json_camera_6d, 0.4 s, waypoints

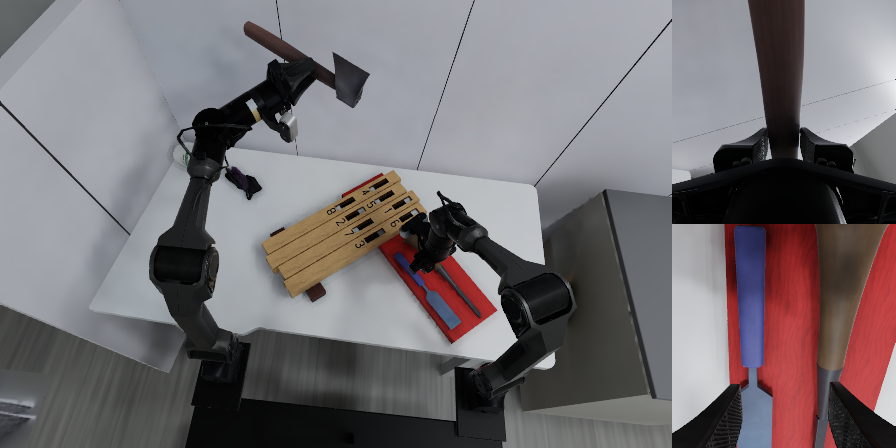R 242 99 1053, 2 49 87, 79 -54 28, 48. L -51 -295 795, 80 -57 16, 5 -20 -98, 34. Camera 1089, 2 -46 -89
{"right": {"position": [0.242, 0.099, 1.053], "rotation": [-0.612, -0.683, 0.399, 0.790, -0.544, 0.282], "gripper": 0.048}, "left": {"position": [-0.051, -0.295, 0.795], "rotation": [-0.592, -0.796, 0.127, 0.054, -0.197, -0.979], "gripper": 0.034}}

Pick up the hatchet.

{"right": {"position": [0.221, 0.111, 1.045], "rotation": [-0.578, -0.664, 0.474, 0.814, -0.505, 0.286], "gripper": 0.048}, "left": {"position": [-0.051, -0.295, 0.795], "rotation": [-0.593, -0.795, 0.127, 0.055, -0.197, -0.979], "gripper": 0.000}}
